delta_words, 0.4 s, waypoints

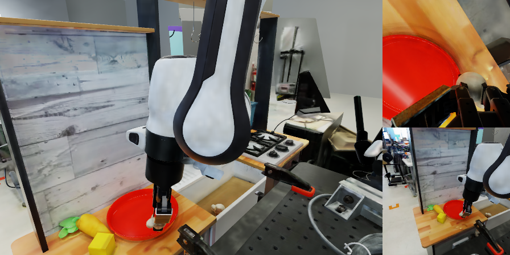R -71 354 381, -15 99 0, 17 2 -99, 17. Camera 416, 0 34 94, 100 0 0

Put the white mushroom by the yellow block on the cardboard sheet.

R right 98 up 3 away 138 tipnear 1 cw 28 tipright 1 close 17
